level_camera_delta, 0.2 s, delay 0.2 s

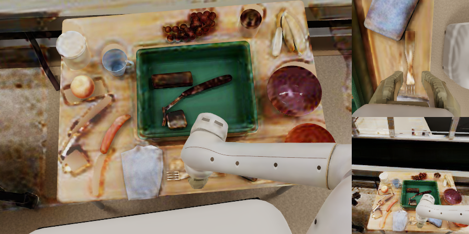R 60 1203 235, 0 100 0, 5 0 -100, 43. Camera 1250, 0 95 31, 100 0 0

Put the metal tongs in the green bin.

R501506499500500500499
